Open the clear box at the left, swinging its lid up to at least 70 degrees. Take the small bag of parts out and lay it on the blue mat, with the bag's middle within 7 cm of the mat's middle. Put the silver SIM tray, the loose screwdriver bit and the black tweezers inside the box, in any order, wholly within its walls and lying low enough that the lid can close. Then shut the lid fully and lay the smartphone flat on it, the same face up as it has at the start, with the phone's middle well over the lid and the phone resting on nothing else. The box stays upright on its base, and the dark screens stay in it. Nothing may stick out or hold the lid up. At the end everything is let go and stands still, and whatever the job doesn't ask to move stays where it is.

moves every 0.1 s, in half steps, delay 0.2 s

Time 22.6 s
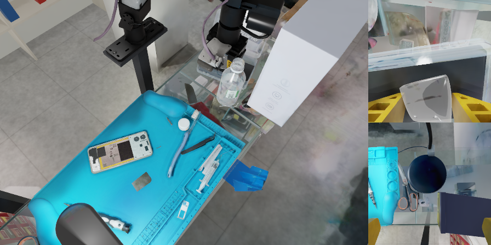C563 R413562224538587468435500424094 L532632369499600499417500556041

L492506506502500503495
L501476502500500497495
L509448498498500494507
L510422497497494492500
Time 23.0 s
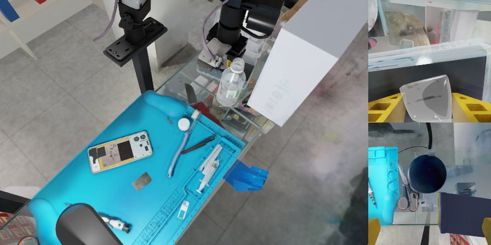C563 R413562224538587468435500424094 L532632369499600499417500556041

L521398494496486488500
L519384475492472481500
L505384461492458481500
L479418448493454485500
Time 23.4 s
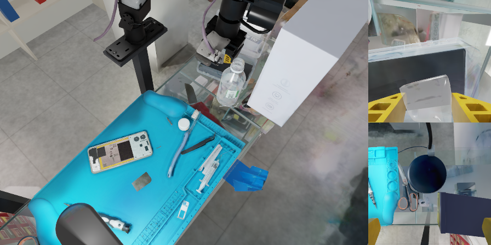C563 R413562224538587468435500424094 L529623370495600501414495552041

L465448436496454488500
L457468442497458492500
L461472437495458491500
L466472430494458492500
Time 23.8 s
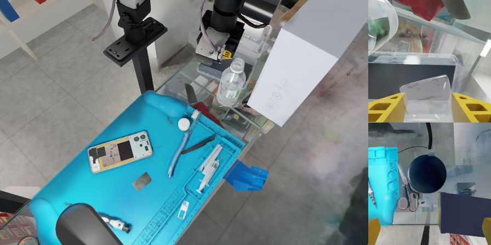C563 R413562224538587468435500424094 L524617362497600501407497537041

L468474424494458492500
L468474421494456492500
L469476415492454493500
L471476411491454492500
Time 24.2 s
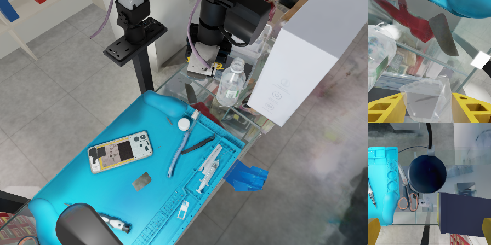C563 R413562224538587468435500424094 L516617352497600501402497521041

L472474410491454492500
L473472407491454492500
L473472407491454495500
L471474408491454495500
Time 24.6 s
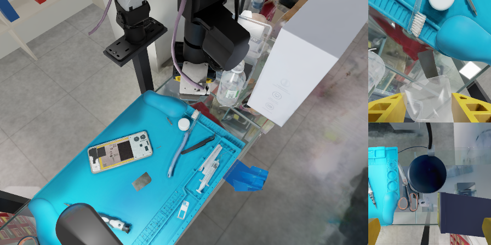C563 R413562224538587468435500424094 L508618340497600502400497502041

L468474408492454496500
L468474411493454495500
L468474408493456495500
L468474408492456496500
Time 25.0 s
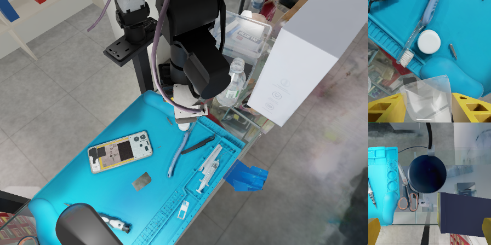C563 R413562224538587468435500424094 L502619327498600501401498483041

L468474408491456495500
L468474408491456495500
L465476408492456496500
L469478412492458496500
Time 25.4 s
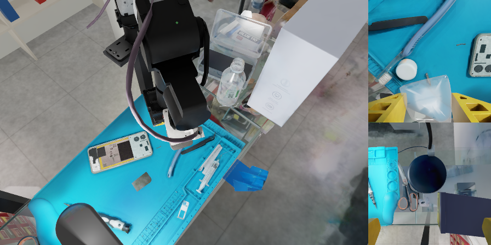C563 R413562224538587468435500424094 L495619312498600501408499462041

L470488414492458496500
L472496413491456495500
L477494426491464495500
L484512451495474497500
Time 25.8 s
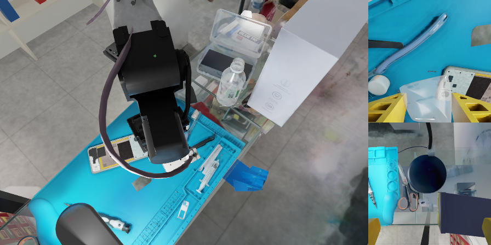C563 R413562224538587468435500424094 L490621301499600501415499447041

L491520469495486497500
L495526474498492497500
L493516485
L493518491
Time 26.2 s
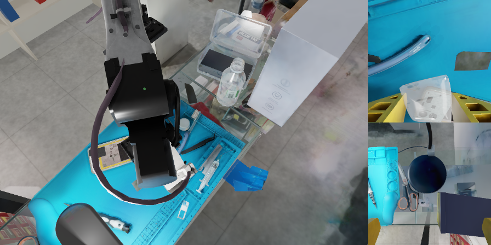C563 R413562224538587468435500424094 L487627294499600501423499437041

L496514488
L497514492
L496516495
L495512494
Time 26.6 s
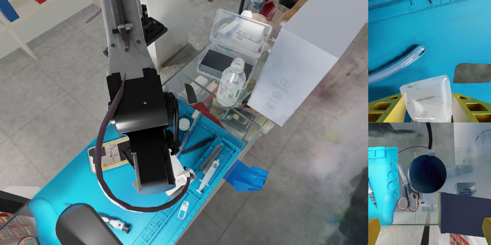C563 R413562224538587468435500424094 L487632293499600501424500435041

L495510494
L495508494
L495508494
L496504495
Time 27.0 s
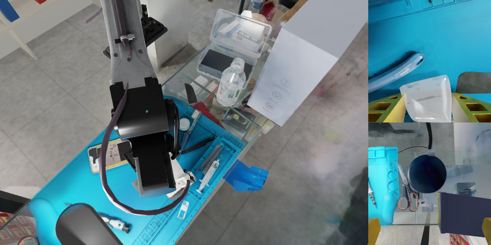C563 R413562224538587468435500424094 L487635292499600501424500435041

L496500495
L496494495
L495492494
L495492494
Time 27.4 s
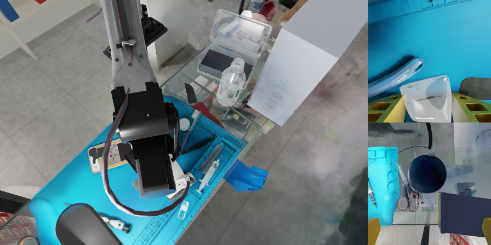C563 R413562224538587468435500424094 L487637292499600501424500435041

L496494495
L496492495
L495492494
L496492495
L496492495
L496492495
L496492495
L496492495
L496492495
L496492495
L499492496
L501492494
L502494496
L502494496
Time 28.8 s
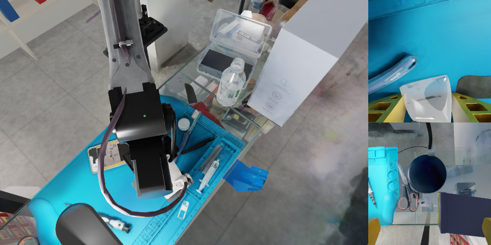C563 R413562224538587468435500424094 L486637292499600501423500436041

L502492496
L502492496
L502492496
L502494496
L503492495
L502494496
L503494495
L502494496499500498516
L503494495499500498516
L503494495499500498509
L503494495
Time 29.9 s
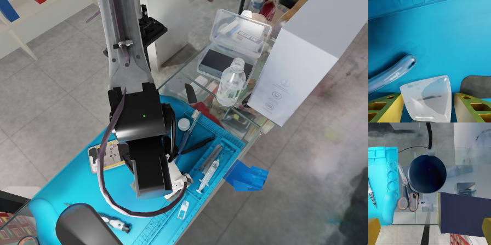C563 R413562224538587468435500424094 L486637292499600501423500436051

L503494495
L503494495
L503494495
L503494495
L505454483486500496500
L507414474477500493500
L517392464476490489500
L529374452475482484500
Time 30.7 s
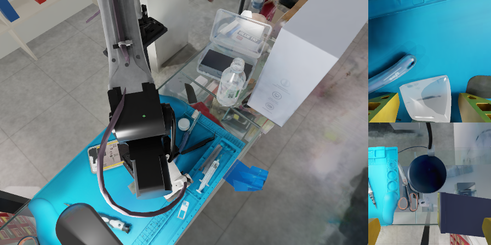C563 R413562224538587468435500424094 L486637292499600501423500436055

L547400437476478483500
L559436433481476482500
L568472434486476483500
L570510443493476485500
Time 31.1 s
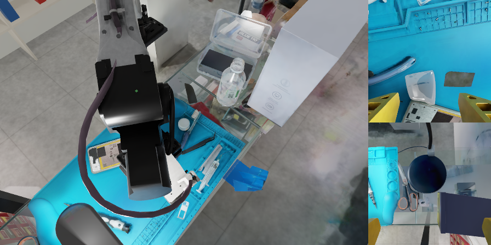C563 R413562224538587468435500424094 L490620282505599488428496430055

L574524449496476485500
L574516455494478487500
L562506466496482488500
L546512481498488491500
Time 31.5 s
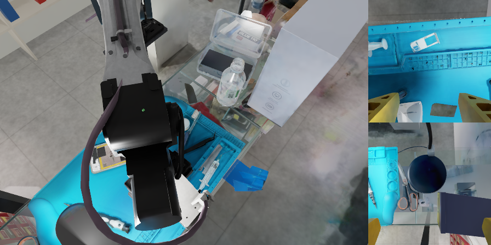C563 R413562224538587468435500424094 L497623272512598486435497424055

L537520492499492493500
L532526498501494494500
L529524498500494497500
L528526503503494498500
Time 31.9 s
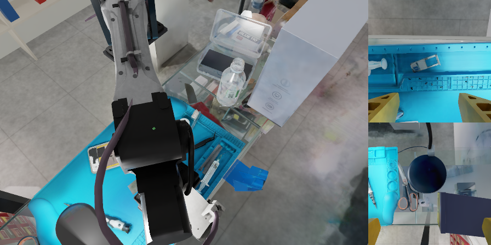C563 R413562224538587468435500424094 L499625269514598486437498422055

L528530506503494498500
L528526503503494498500
L526524507503494498500
L526528507506494498500
